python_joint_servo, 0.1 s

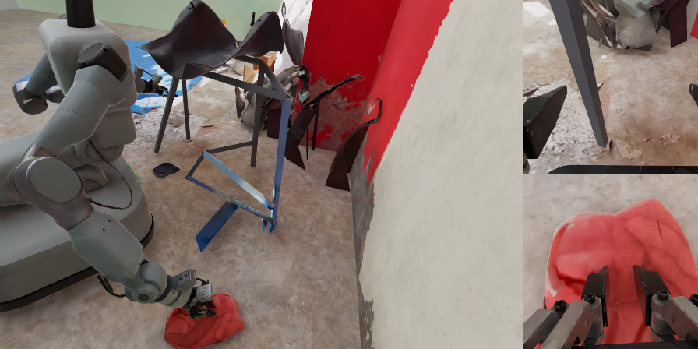R joints -121 48 43 68 63 6 -14, 58 -660 66, 53 -23 -82, -41 -91 -1, 21. L joints 101 -70 -53 -126 -28 25 -2, 415 404 376, 91 15 -39, 14 -99 -4, 97. Camera -152 -1059 1014, 52 59 -62, 79 -61 9
right.servo_j([-2.116, 0.837, 0.752, 1.195, 1.097, 0.097, -0.250])
right.gripper.move(0.021)
left.servo_j([1.766, -1.220, -0.928, -2.191, -0.484, 0.436, -0.040])
left.gripper.move(0.097)

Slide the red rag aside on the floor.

right.servo_j([-2.142, 0.858, 0.754, 1.168, 1.091, 0.137, -0.280])
right.gripper.move(0.000)
left.servo_j([1.739, -1.210, -0.898, -2.162, -0.499, 0.412, -0.084])
left.gripper.move(0.096)
